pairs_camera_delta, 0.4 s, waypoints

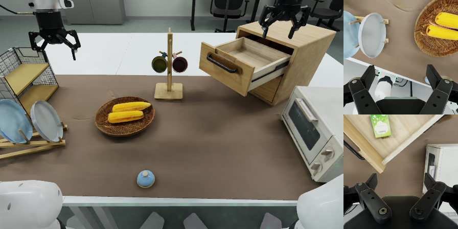R 378 -275 716, 1 75 67, 100 5 -7, 87. L -404 -196 727, -1 86 52, 93 -18 32, 87. Camera 671, 0 -75 -66

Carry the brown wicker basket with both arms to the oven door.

R: position x=-158 y=+28 z=+17 rotation rx=-0.2 ry=-4.0 rz=+6.4 grip=-35 | L: position x=+5 y=+27 z=+72 rotation rx=-1.7 ry=+13.5 rz=+0.2 grip=-35
